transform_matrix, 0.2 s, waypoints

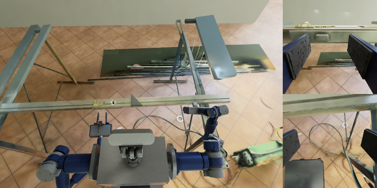R 388 -400 1151, 50 3 -86, -3 -100 -5, 86. L 395 258 1070, 100 4 0, 4 -100 -1, 52. Camera -114 -23 2165, 53 -2 -84, -2 -100 1
right matrix: 0.865 -0.026 0.501 0.388 -0.049 -0.998 0.033 -0.400 0.500 -0.053 -0.865 1.151; gripper: 0.086
left matrix: -0.001 0.040 0.999 0.395 -0.007 -0.999 0.040 0.258 1.000 -0.006 0.002 1.070; gripper: 0.052

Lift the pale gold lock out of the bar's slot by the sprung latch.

right matrix: 0.865 -0.026 0.501 0.389 -0.049 -0.998 0.033 -0.400 0.500 -0.053 -0.865 1.154
left matrix: 0.005 0.040 0.999 0.398 -0.004 -0.999 0.040 0.259 1.000 -0.004 -0.005 1.070; gripper: 0.045
